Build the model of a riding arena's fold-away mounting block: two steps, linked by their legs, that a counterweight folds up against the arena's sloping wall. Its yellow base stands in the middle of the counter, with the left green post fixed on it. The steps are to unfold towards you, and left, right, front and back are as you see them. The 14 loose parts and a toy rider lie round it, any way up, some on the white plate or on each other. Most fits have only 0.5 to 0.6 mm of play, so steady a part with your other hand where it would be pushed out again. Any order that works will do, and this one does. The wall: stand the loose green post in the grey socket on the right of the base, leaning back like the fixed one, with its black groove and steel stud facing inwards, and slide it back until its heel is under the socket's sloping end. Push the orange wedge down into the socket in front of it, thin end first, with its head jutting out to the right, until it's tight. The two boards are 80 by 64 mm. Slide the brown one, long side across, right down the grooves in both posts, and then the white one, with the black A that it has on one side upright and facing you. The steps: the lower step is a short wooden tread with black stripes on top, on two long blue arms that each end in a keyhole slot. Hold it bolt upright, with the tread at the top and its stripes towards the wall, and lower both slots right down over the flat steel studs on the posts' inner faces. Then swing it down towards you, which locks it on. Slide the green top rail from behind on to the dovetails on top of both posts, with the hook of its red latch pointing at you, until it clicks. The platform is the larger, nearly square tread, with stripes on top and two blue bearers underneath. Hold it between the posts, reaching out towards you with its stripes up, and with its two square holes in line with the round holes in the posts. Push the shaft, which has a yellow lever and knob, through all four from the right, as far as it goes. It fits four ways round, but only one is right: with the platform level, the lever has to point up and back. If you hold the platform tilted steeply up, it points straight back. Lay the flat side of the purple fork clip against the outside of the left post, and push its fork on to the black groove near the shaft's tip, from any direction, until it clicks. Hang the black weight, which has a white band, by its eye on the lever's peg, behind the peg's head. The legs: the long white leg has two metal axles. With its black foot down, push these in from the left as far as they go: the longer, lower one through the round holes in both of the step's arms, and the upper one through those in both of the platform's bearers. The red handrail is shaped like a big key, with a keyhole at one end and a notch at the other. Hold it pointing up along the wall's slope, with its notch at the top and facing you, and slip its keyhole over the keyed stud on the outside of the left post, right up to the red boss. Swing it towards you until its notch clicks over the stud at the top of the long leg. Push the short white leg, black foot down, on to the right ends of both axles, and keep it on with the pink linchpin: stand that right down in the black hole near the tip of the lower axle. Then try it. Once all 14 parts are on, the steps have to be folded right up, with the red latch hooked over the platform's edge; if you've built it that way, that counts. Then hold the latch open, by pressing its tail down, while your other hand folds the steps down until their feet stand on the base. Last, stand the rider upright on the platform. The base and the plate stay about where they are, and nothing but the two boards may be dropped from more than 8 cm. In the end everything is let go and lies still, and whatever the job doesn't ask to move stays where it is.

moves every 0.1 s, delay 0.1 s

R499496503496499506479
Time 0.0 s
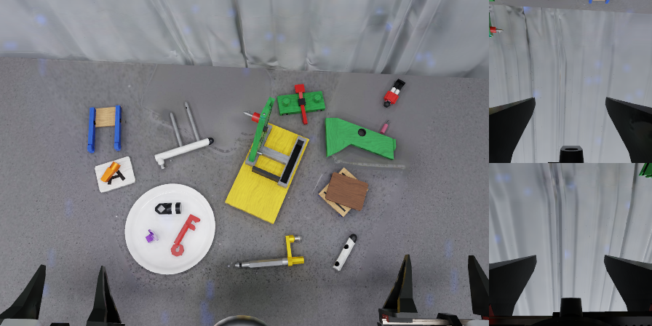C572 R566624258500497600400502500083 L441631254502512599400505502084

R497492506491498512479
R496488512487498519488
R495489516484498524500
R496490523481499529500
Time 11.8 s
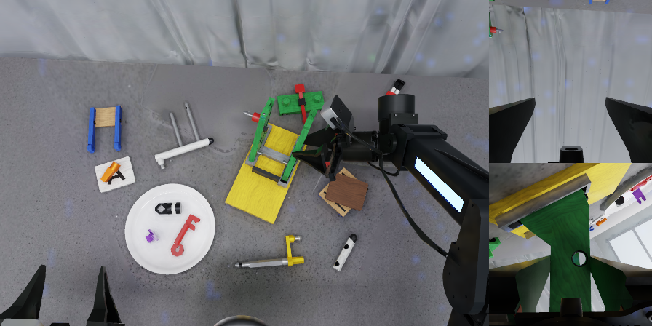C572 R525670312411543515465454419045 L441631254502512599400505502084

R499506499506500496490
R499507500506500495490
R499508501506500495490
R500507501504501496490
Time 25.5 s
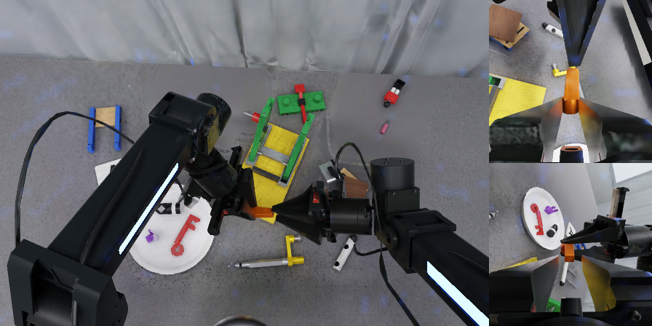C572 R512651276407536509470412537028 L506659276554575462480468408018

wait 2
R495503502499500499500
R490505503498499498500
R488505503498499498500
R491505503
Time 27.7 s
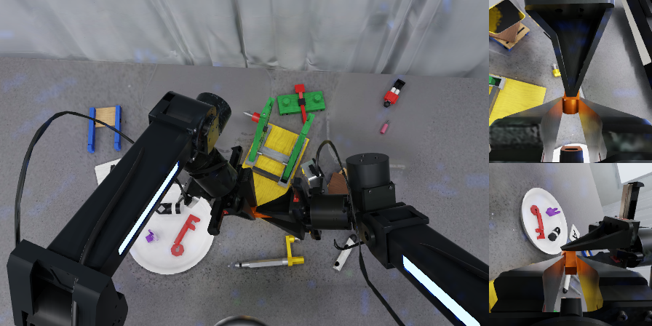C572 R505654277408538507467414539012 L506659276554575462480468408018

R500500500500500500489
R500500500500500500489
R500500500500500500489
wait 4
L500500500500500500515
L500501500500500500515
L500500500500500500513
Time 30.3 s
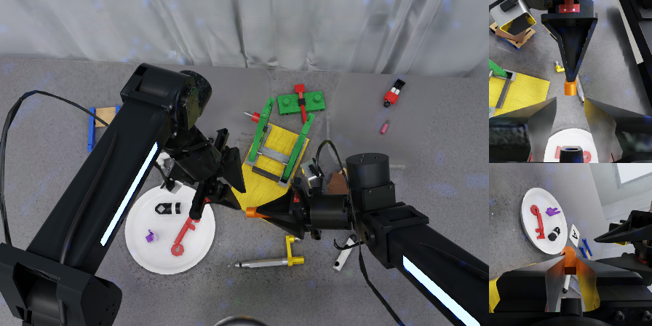C572 R505654277408538507467414539012 L500650281554575462480468407032

hold
R500501502508498498490 L501490503505500499500
R500503504515497497490 L502478506510500497500
R500506507524495495490 L504475517519498493500
R500507509529494493490 L507477527525497491500
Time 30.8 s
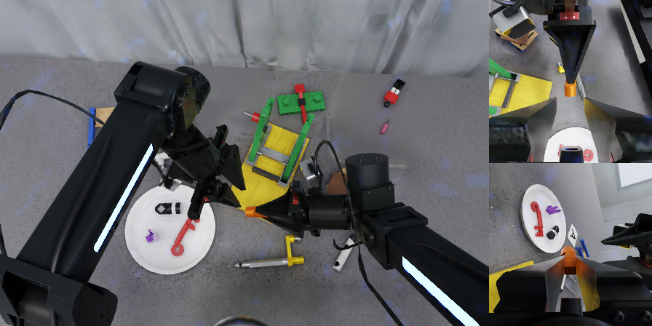C572 R505655278408538509465410525012 L500645282556577470479478405032

R500507512534493491490 L511488538531497488500
R501508513537493490490 L511494545534496486500
R501507514540492489490 L510496548537496484500
R501506514541492488490 L510495547539496484500
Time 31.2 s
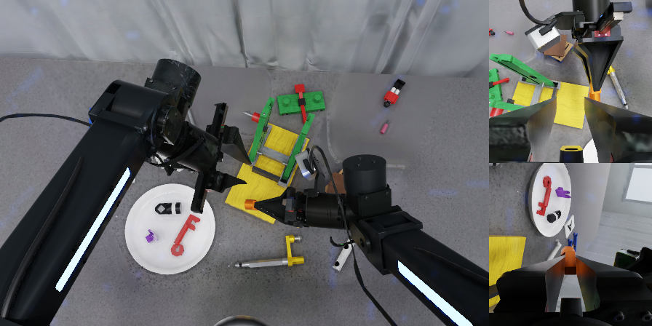C572 R505657282411541518455414476012 L503645297568573506484523404032

R501504515541492488490 L508493540540496484500
R502503515541492487490 L505489534541497483500
R503501516540492486490 L500486521541498483500
R502500515540493486490 L496483510542498483500
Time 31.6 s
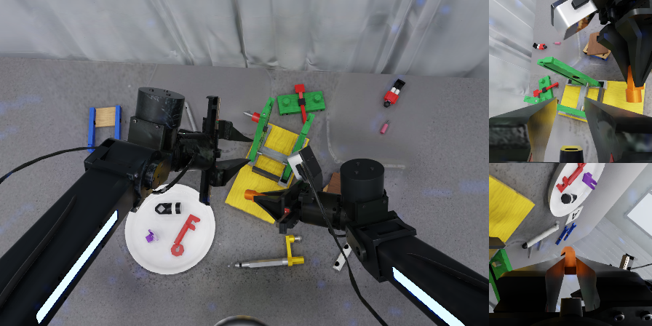C572 R504658285413541527451437439012 L503648304577555534494559420032

R502499515540493485490 L491482492541498484500
R502498515540493485490 L487482479540499484500
R503496515539494484490 L487490473531500487500
R504495514539494484490 L489497473524500490500
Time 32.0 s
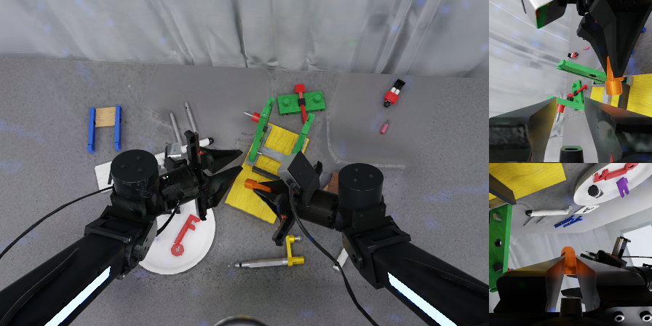C572 R505657290417538540453487413012 L498649295582523553508587451032

R503494513536495484490 L495507482513500495500
R503493512533496485490 L499511490506500497500
R503494510527498487490 L507504501504501498500
R504495509523499489490 L512500506503500499500
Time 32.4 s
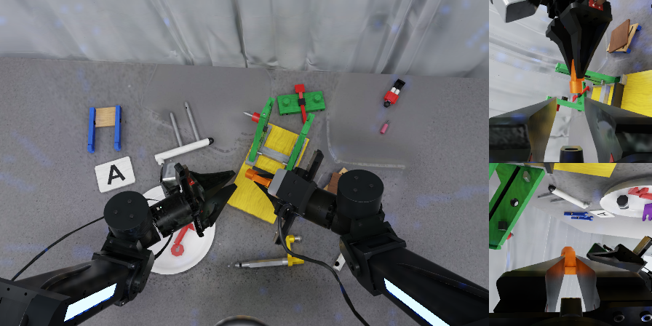C572 R505655293420534549459528413012 L498655292582519554510589455032

R503496507518499491490 L510493506504500499500
R503497505515499492490 L504493503504500499500
R502498504509500495490 L500494501503500499500
R502500503504501498490 L500493501503500499500
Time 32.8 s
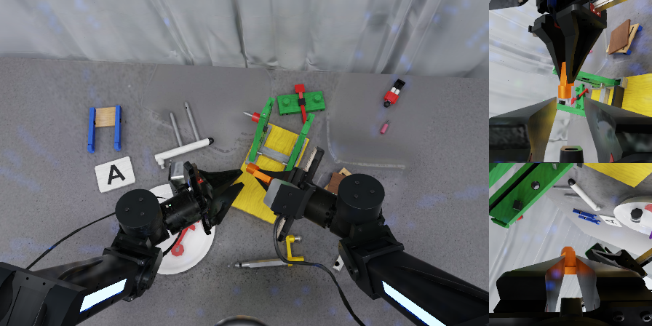C572 R505654294421532552464544418012 L500655293582518554510589455032

R502500502 L500493501503500499500
R502501501 L500493501503501499500
R502501501 L500493501503501499500
R502500502 L500495501
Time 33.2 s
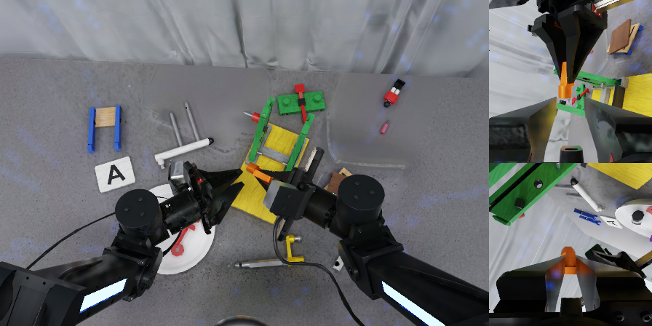C572 R505654294421531552464545418012 L500655294582518555510589456032

R501500502 L501496500
L501497500
L500498500
hold
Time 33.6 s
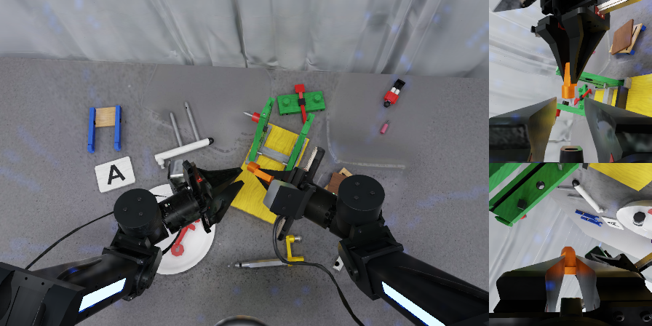C572 R506654295421532553463545419012 L500654294582516554510590457032

hold
hold
L505501504
L509501507500499500500
L509504507
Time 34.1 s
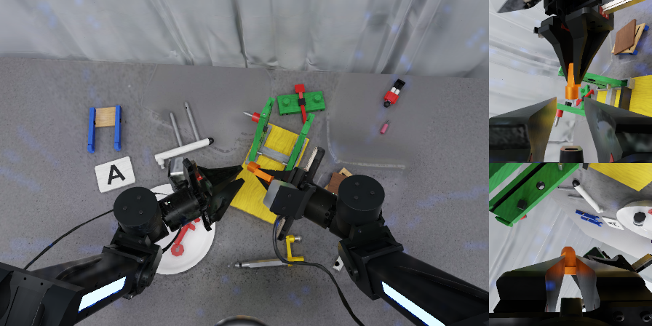C572 R506654295421532553463545419012 L501652295583515554510591459032

L508507505498498500500
L505507505497498500500
L505506505
L506506504
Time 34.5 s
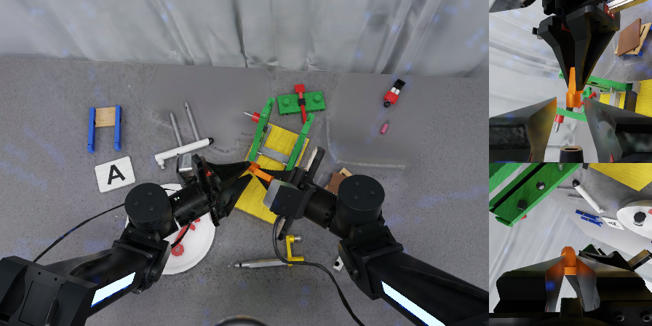C572 R506654295421532553463545419012 L504653297582515555511591459032

L506507504
L505506503
L502506502
L501506501
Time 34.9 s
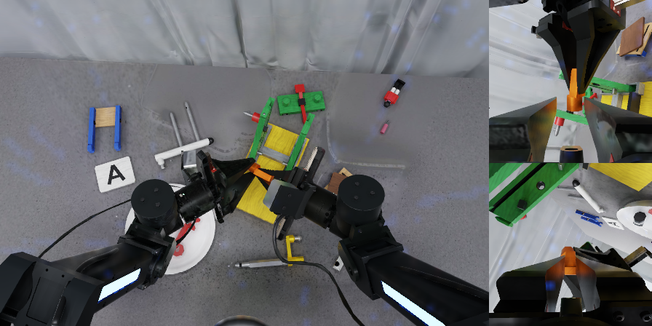C572 R506654295421532553463545419012 L506653298582515555511590459032

L500506500
L500505500
L500505500
L500505500
L500504500
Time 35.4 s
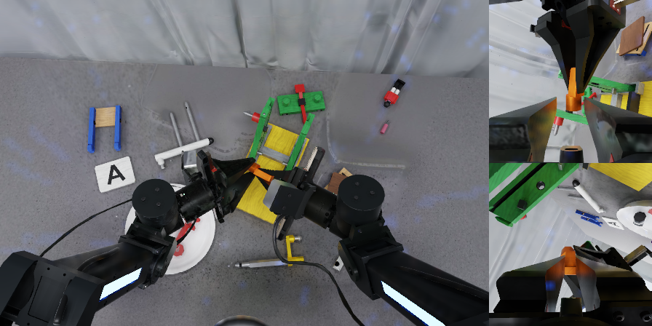C572 R506654295421532553463545419012 L506654298582516555511590458032

L500502500
hold
hold
L500500500500500500468
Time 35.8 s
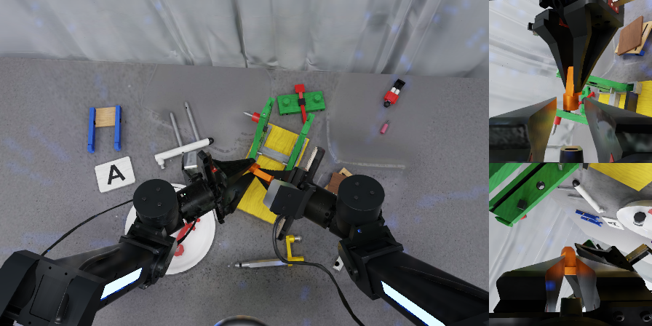C572 R506654295421532553463545419012 L506655298582516555511590457032

L500500500500500500468
L500500500500500500482
L500500500500500500484
L500500500500500500484
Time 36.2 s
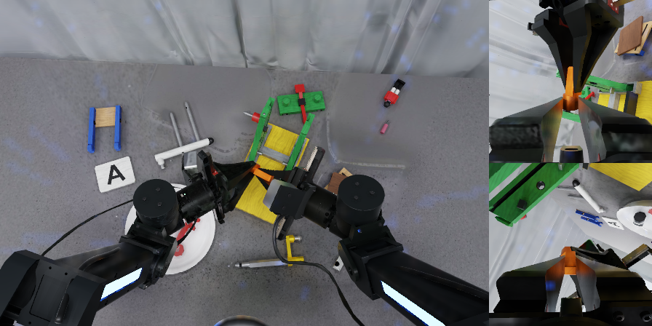C572 R506654295421532553463545419012 L506655298582516555511590457018

L500500500500500500484
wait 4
R500500500500500500515
R500500500500500500515
R501500500500500500512
hold
hold
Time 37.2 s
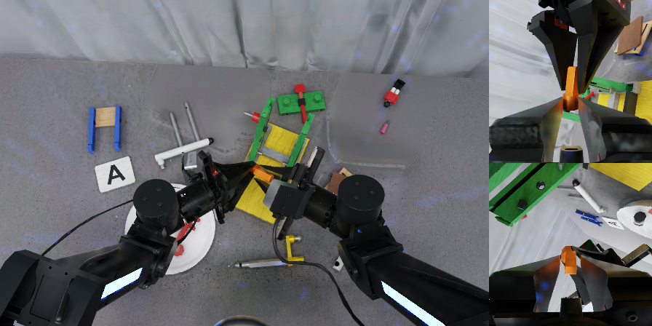C572 R506654295421532553463545419025 L506655298582517555511590457018

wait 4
R507497494
R512495490
R513495489
R509497491
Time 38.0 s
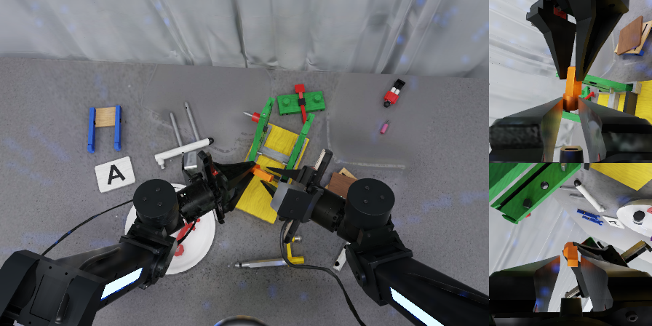C572 R510652293422531554462545419025 L506655298582517555511590457018

R507498492
R506499493
R506499494
R506499494
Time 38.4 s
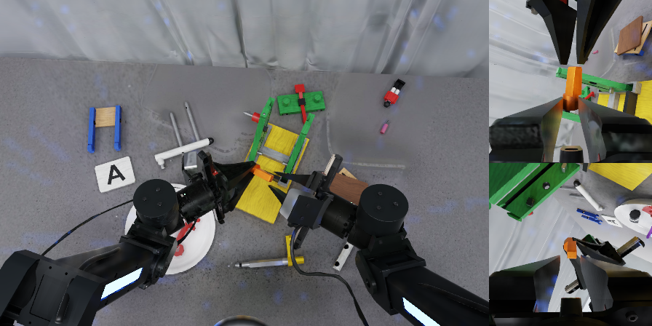C572 R512651290422531554462545419025 L506655298582517555511590457018

R506499494
R506499494
R503500496
R501500498
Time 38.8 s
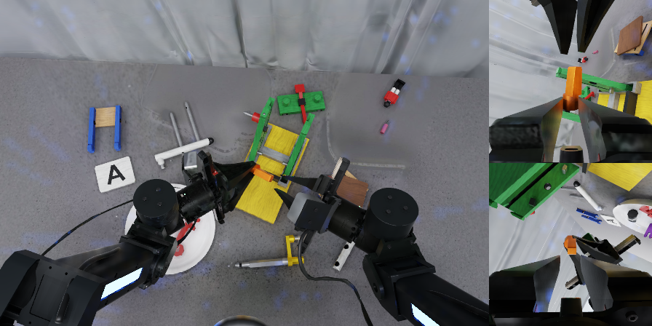C572 R515650289422531554462546419025 L506655298582517555511590457018

R499501498
R499501498
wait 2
R509494501495506500500 L503502501506502505490
R519486504492512501500 L505504501512504509490
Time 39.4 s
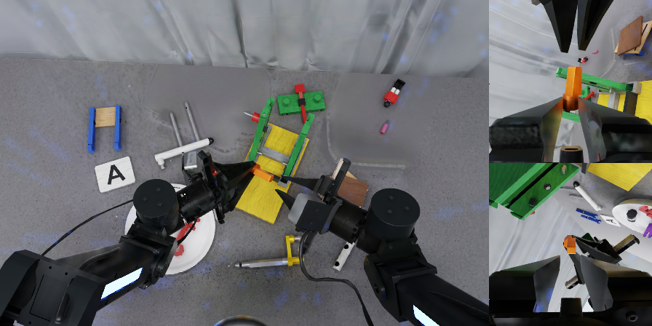C572 R516648289423532555460544419025 L506655299582516555508592461018

R533479505488521502500 L507508501518506514490
R541478503485525503500 L508511501521507517490
R549477495482530505500 L509512501526509520490
R554476489481534506500 L511512501529511522490
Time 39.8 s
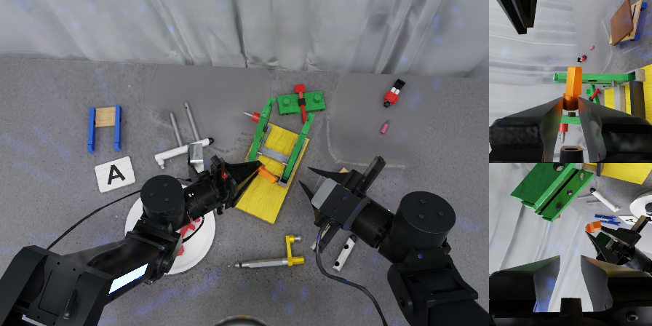C572 R529639290439538569439532428025 L509657299583519553489598483018

R556478479482536507500 L511513501531512523490
R557481472483536508500 L512514500531513523490
R554484464485536508500 L512514499532514523490
R551488459487535508500 L512514499532514522490
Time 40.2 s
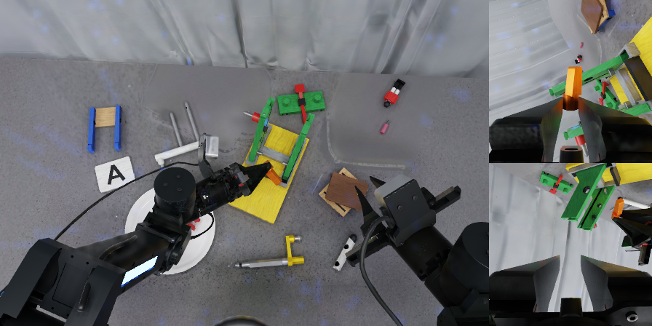C572 R551628279472550582409512461025 L514662300585525547459587527018

R544491459490531507500 L511513499532515521490
R539494460492529506500 L511513498532515521490
R531496464494524505500 L511513498532515521490
R527496467495521504500 L512513498533516520490
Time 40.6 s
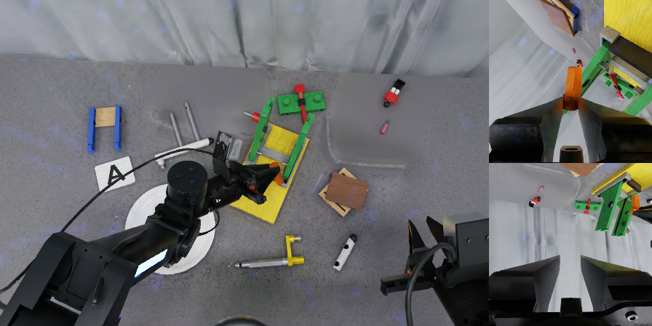C572 R564626267493556582401504489025 L518665301586529543449561561018

R520497474497517503500 L511513498532516519490
R516497479499514502500 L511512497531516519490
R510497489500508501500 L510511497529515517490
R506498495500504500500 L510510497527515515490
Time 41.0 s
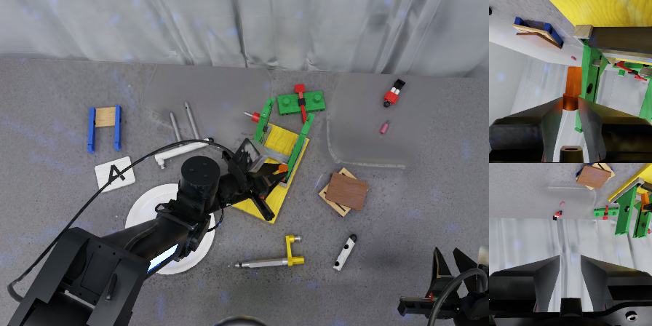C572 R569626259504559580400501505025 L522669301586533539453520586018

R504497499 L507512497521512512490
R503496500 L506512497517510510490
R503495501 L504516497510507506490
R502495501 L502519497504504503490
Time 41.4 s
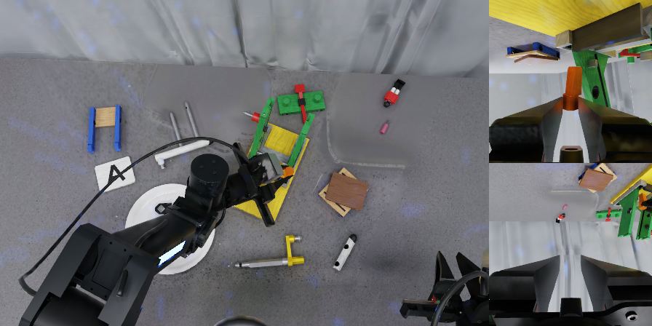C572 R570626259505560580400501506025 L524673301586536536463494593018

R502496501 L500513497
R501497500 L501504498
R501498500
hold
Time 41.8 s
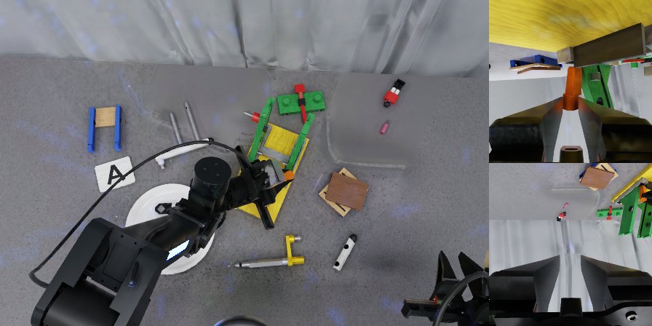C572 R570626259506559580400501506025 L524676300586537536464493593018

L500501498
hold
hold
hold
hold
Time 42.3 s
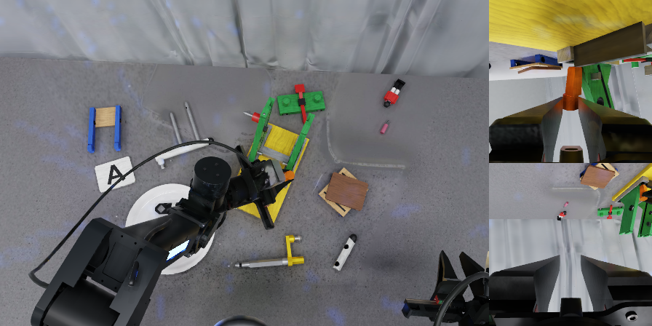C572 R570625259506559581400501506025 L524676300586537535465493593018

hold
hold
L500503500501500500490
L501505501501500499490
L501505501
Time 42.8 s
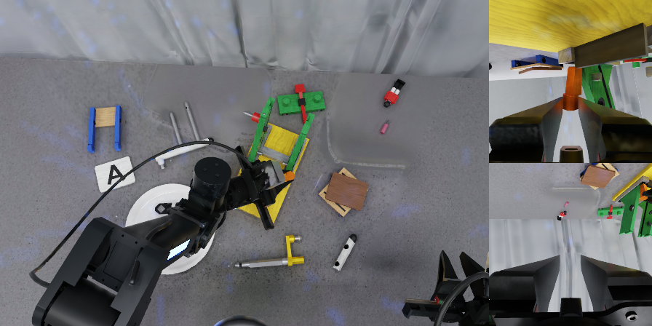C572 R570625259506559581400501507025 L524677300586537535465493593018

L500503501
L501500501
L502499501
L502499501
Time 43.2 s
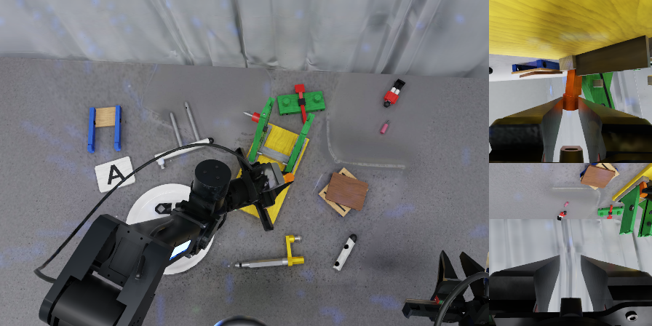C572 R570625259506559581400501507025 L524678299587536535465493593018

L502499501
L501500501
L500501501499500498490
L499503502498500495490
L498504501497500493490
L497504502496499493490
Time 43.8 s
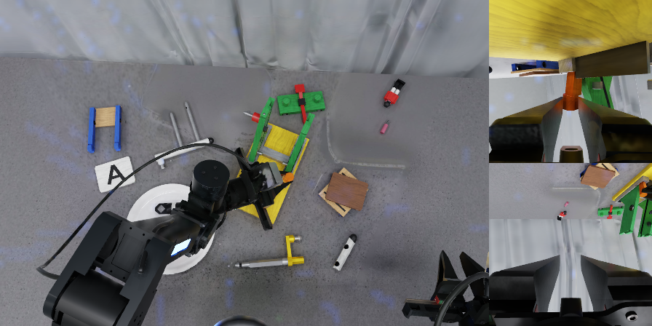C572 R570625259506559581400501507025 L524679300589532534466495594018

L497505503496499493490
L498507502497499495490
L499507501
L500504501
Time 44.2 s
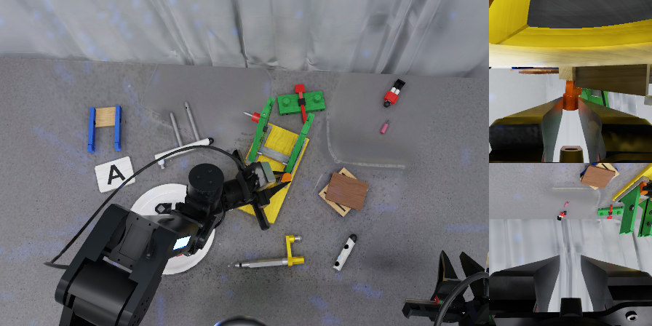C572 R570625259506559581400501507025 L524680300591526533465500594017

L499504501
L499504501
L499504502
L499504502
L499504502
L500503501
L500503501
L499503501
L499503501
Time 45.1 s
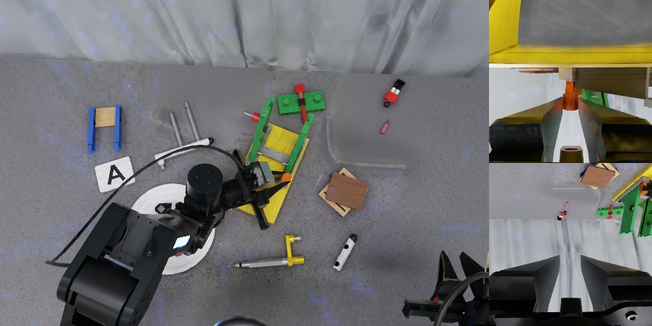C572 R570625259506559581400501507025 L524681300591526533465501594018

L499502501
L499502501
L499506499498499502490
L498510497497499503490
L497513496496499504490
L495517495495498505490
L494520493493498505490
L493523492492498505490
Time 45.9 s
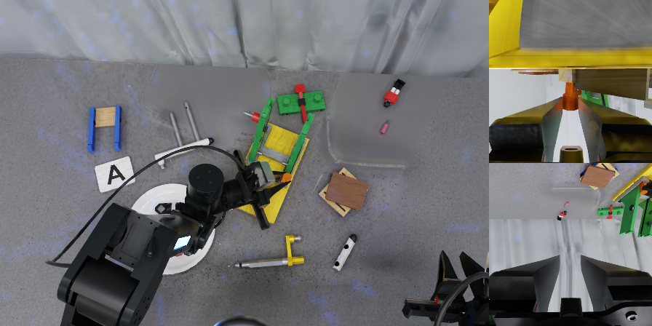C572 R570625259506559581400501507025 L524681300590527534465500594018

L492526490490498506490
L491529489489498507490
L490532488488498507490
L489536486487498508490
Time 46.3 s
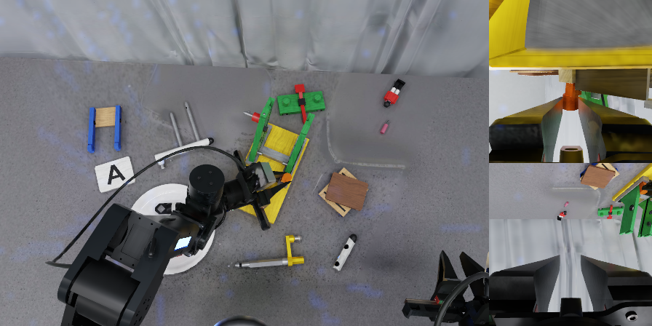C572 R570625259506559581400501507025 L524681300590527534464500593018

L488539485485498508490
L487541484484497509490
L486544483483497510490
L485548481482497510490
L484551480481496511490
L483554478479496512490
L482558477478496512490
L481561476477496513490
L480562475476495514490
L479566473475495515490
L479565473475495515490
L479565474475495515490
L479565474475495514490
L478565474475495514490
L479564474475495515490
L479564474476495515490
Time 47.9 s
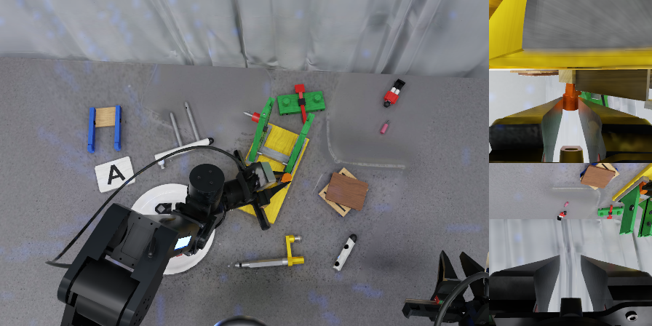C572 R570625259506559581400501507025 L524681300590527534465500594017

L479565473475495515490
L479565474475494514490
L479565474475494514490
L478564474476495515490
L479564474476495515490
L479564474475494515490
L479565474475494515490
L500500500500500500490
hold
L498509495497500502490
L497509495496500502490
L497509495496500502490
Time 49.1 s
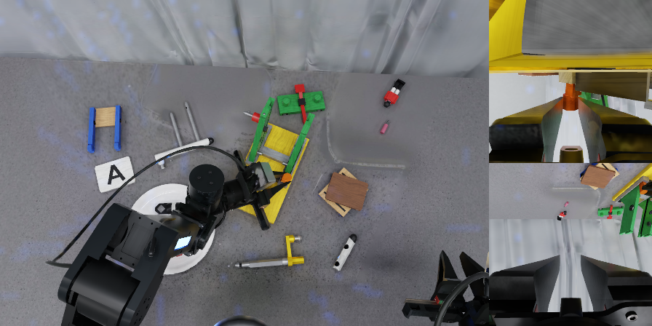C572 R570625259506559581400501507025 L524681300590527534465500594017

L497510495496500502520
L497510495496500502520
L497508495496500501516
L498503497
L499502497
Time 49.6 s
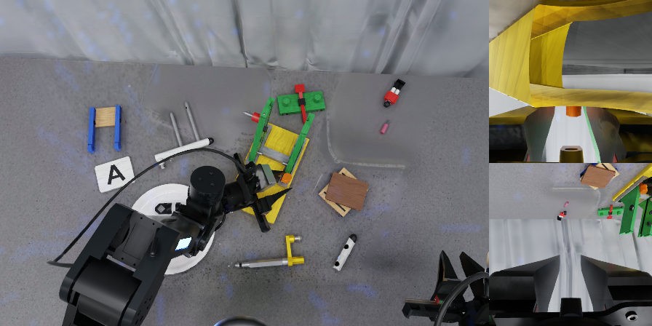C572 R570625259506559581400501507025 L524683299590529534465501593036

L499502497
L499502498
L499502498
L499502499
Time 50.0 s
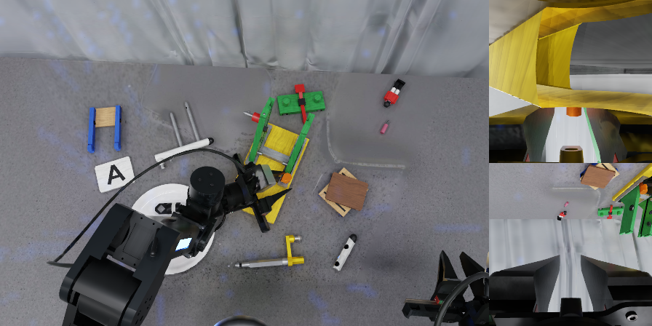C572 R570625259506559581400501507025 L524683299590529534464502593036

L493501496
L488499495
L486498496
L489497498
L491496500
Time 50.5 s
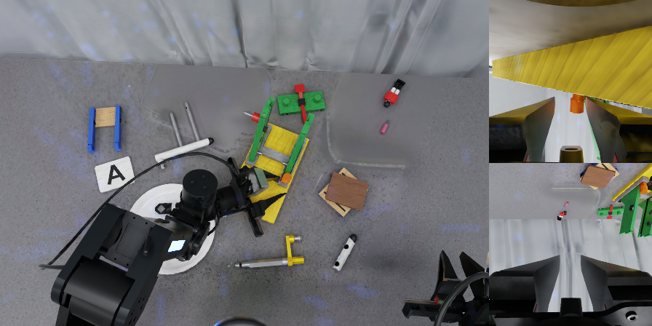C572 R570625259506559581400501507025 L520683296590530532465505594036

L492495501
L496486503506501499500
L497482503508502498500
L498480504508502498500
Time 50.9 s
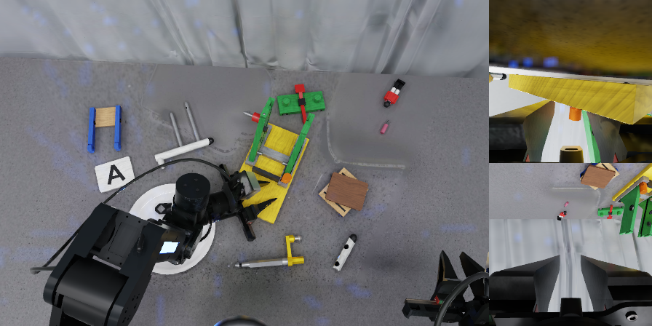C572 R570625259506559581400501507025 L515687294588535532463509592036

L501481505508502497500
L504482505508502497500
L505482505508502497500
L505482505508502497500
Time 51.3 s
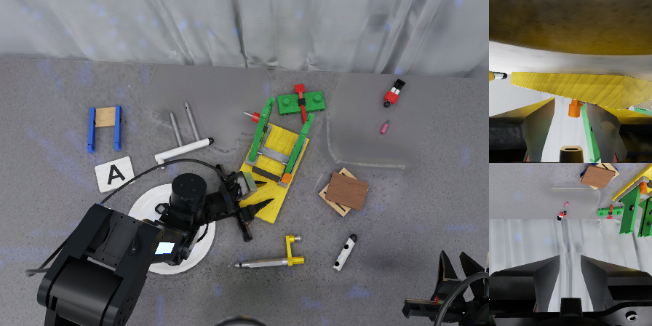C572 R570625259506559581400501507025 L514687294588535532462509592036

L505482505508502497500
L505482506508502497500
L504486504507502498500
L502492502504501499500
L501496501
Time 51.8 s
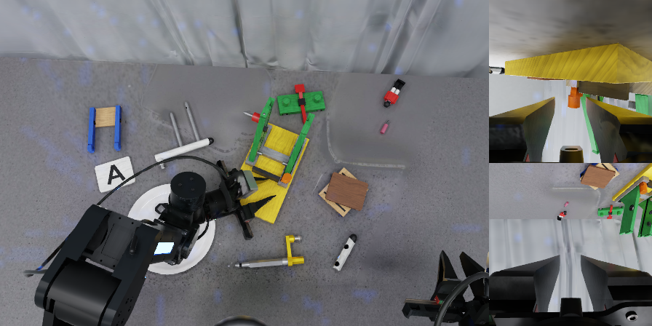C572 R570625259506559581400501507025 L515683295589531533464504593036

L501498501
hold
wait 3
R498501507495496496540 L493490506499497501500
R497503513491492493540 L486480513498493501500
